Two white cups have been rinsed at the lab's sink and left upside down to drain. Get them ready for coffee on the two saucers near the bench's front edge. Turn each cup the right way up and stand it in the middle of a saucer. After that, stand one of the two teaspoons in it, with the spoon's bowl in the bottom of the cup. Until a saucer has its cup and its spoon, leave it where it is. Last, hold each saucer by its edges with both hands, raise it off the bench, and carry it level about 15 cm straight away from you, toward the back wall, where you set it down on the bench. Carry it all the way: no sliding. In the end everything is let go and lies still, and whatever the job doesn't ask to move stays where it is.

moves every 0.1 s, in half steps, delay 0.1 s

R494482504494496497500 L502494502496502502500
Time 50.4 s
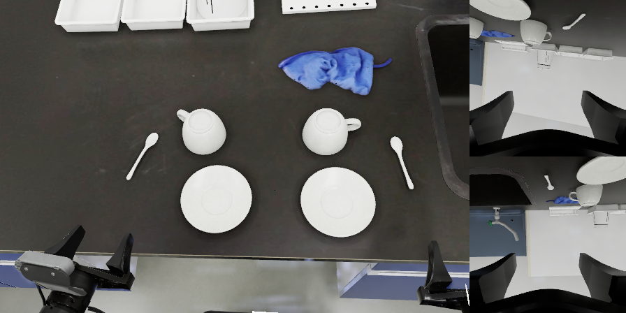C564 R574663295502525597400498503086 L433667301523528593403512520086

R489466507485492493500 L504490504494502503500
R474426530472480482500 L509476509486506505500
R462380553466470475500 L513458517485508507500
R452368594462460473500 L520438528483512508500
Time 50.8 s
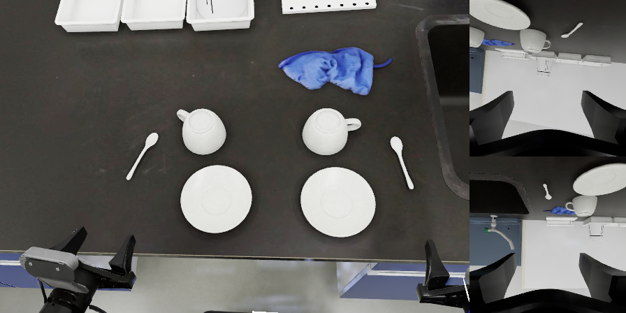C564 R571658297496541591400504494086 L434669301523538590403511521086

R446380623459456471500 L525430536483514509500
R440416646462452473500 L530434546483514511500
R433440654464450479500 L532440551483514511500
R427472657468450483500 L537450557483514511500
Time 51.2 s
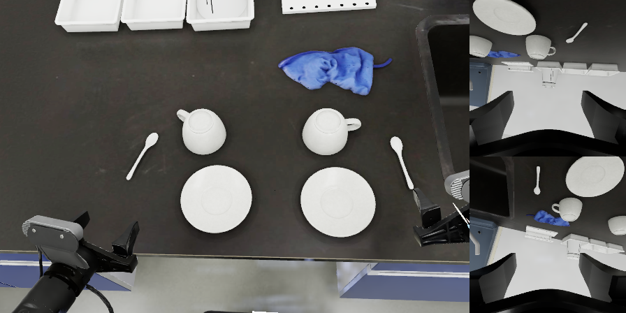C564 R564645315486562578405515471086 L437663306526549583404508525086

R425492653471450486500 L539454563483514511500
R422518645473452490500 L542464567483512511500
R419530635477452492500 L546468570483512511500
R416546620480452496500 L548476570483512511500
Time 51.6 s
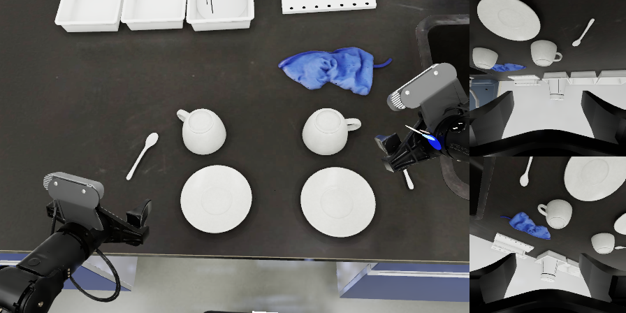C564 R552654345474580553420513441086 L443660316527564572406504533086

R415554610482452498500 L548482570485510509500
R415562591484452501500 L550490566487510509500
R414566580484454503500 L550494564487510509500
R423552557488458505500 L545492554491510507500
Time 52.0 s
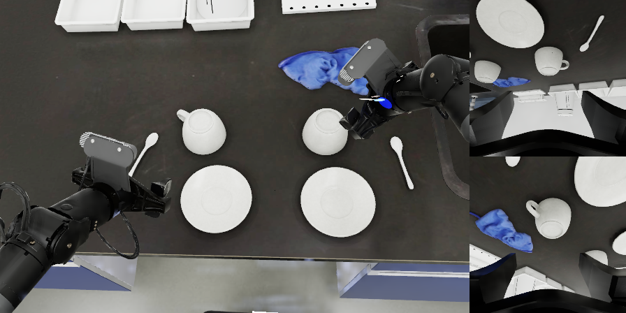C564 R542673361468588536435507425086 L450663326526573563407501537086

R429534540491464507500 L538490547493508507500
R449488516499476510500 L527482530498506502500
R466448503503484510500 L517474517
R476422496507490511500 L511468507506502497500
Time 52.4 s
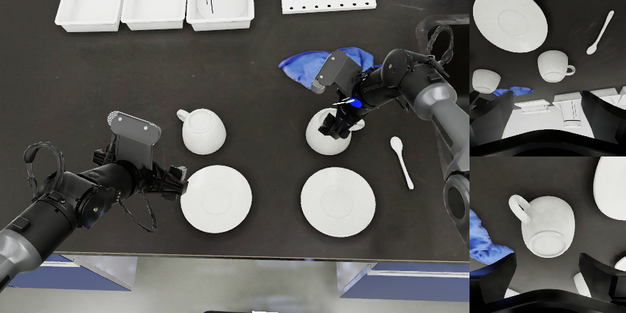C564 R535691368465591522447500415086 L454667332525579556408500540086

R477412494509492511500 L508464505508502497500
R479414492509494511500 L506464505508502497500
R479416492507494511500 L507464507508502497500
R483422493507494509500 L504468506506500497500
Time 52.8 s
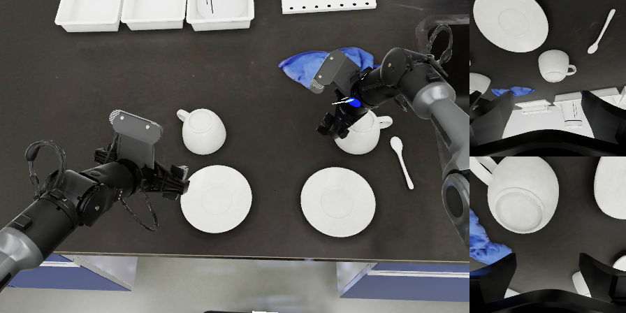C564 R534690368463590522448499415086 L455666332525579556409500541086

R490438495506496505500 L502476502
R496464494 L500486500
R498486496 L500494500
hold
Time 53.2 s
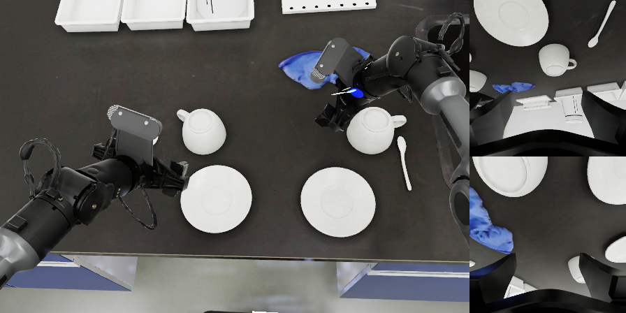C564 R532681368460588524450501414086 L456663333526577558409500541086

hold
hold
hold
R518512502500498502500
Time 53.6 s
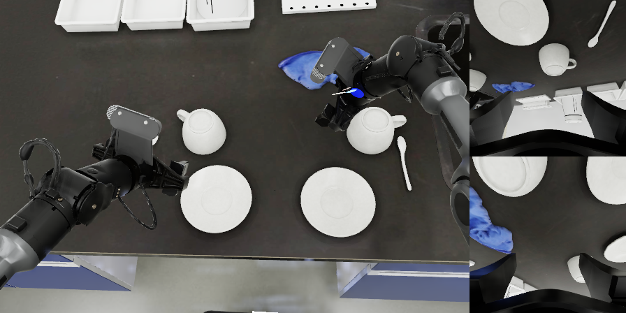C564 R532681368460588524450500413086 L456663333526577558409500541086

R536520503
R581538505500492504500
R619558504501490506500
R627564501503490508500
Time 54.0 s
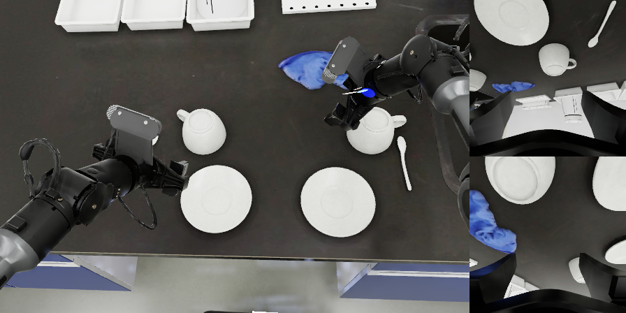C564 R539682369457587525452501412086 L456663333526577558409500541086

R620566494503490510500
R571548490501492508500
R531532489499496506500
R503520490
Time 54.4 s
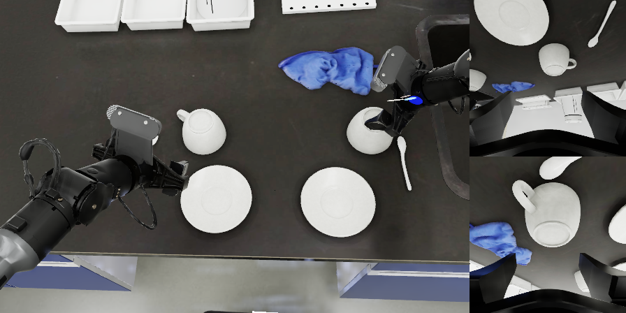C564 R557688370453584527455503411086 L456663333526577558409500541086

R495518490494498503500
R493518491494498503500
R495518490494498503500
R495516490
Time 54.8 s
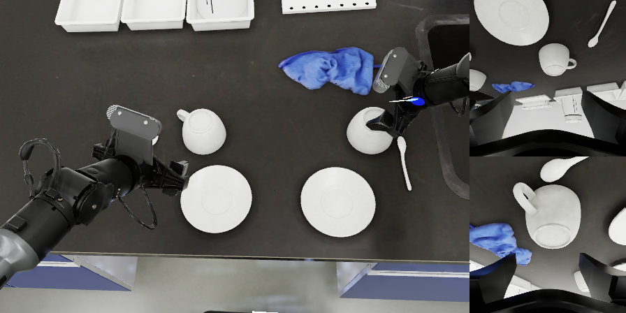C564 R557689370453584527455503411086 L456663333526577558409500541086

R495512492
R497508494
R498502496
R498502496
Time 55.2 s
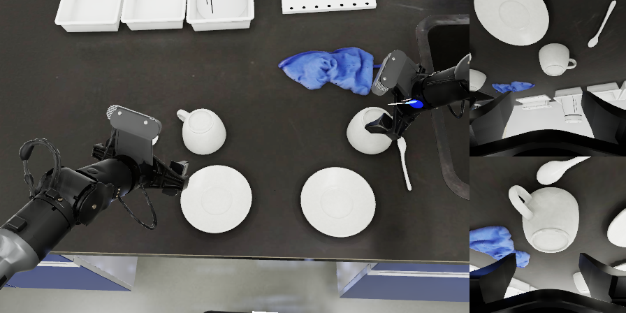C564 R557690369452584525456502410086 L456663333526577558409500541086

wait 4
R500506500
R500510500
R500524500
R500536502
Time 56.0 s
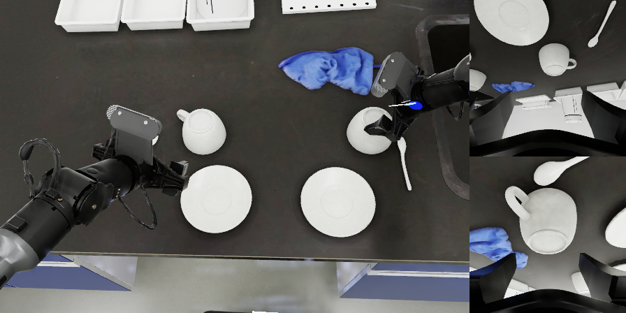C564 R556691368451584524456500410086 L456663333526577558409500541086

R502544504
R504546506
R505538508
R505530508
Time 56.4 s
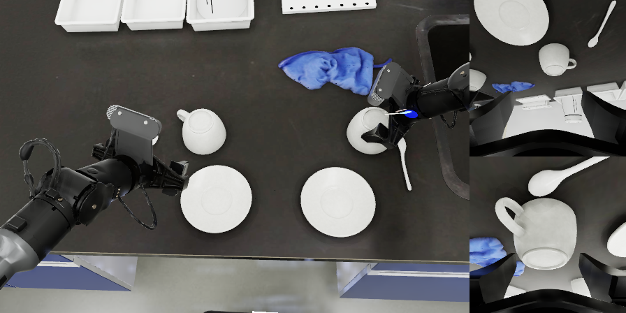C564 R556698368451584523457500410086 L456663333526577558409500541086

R503518506
R502510504
R502504502
R502502502
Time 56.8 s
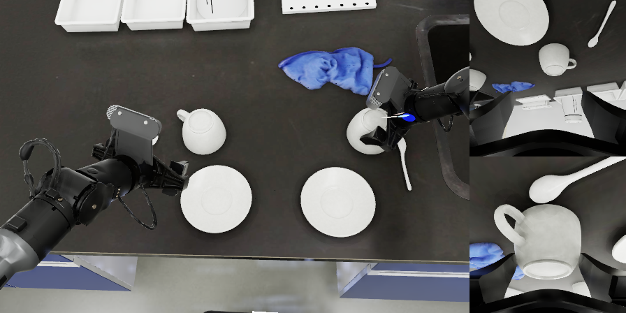C564 R556701368451584524456500410086 L456663333526577558409500541086

hold
hold
hold
hold
